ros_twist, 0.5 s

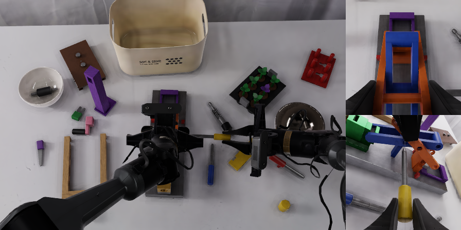R 382 -148 82, 31 84 -44, 87 -6 49, 15. L 393 -2 100, 63 -5 -77, -7 -100 1, 52. Camera -3 -4 968, 45 -1 -89, -3 -100 0

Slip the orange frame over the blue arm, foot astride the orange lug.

right_twist: {linear: {x: 0.000, y: 0.000, z: 0.000}, angular: {x: 0.00, y: 0.00, z: 0.00}}
right_gripper: {position: 0.000}
left_twist: {linear: {x: -0.008, y: -0.003, z: -0.001}, angular: {x: -0.01, y: 0.00, z: 0.04}}
left_gripper: {position: 0.011}
